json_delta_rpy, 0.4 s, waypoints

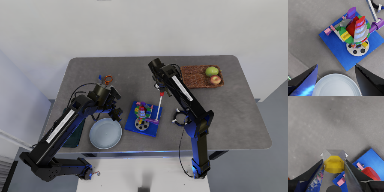R 431 -114 238, 47 -5 -88, -80 -45 -40, 28. L 264 110 278, 41 -36 -84, -78 -62 -12, 53. Camera -121 -34 986, 53 2 -85, -1 -100 -3

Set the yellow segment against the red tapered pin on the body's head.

{"right": {"position": {"x": -61.1, "y": 130.2, "z": -21.9}, "rotation": {"roll": 19.0, "pitch": 5.4, "yaw": -6.9}, "grip": 0.00}, "left": {"position": {"x": 17.5, "y": 35.5, "z": -57.7}, "rotation": {"roll": 2.5, "pitch": -6.6, "yaw": -27.8}, "grip": 0.63}}
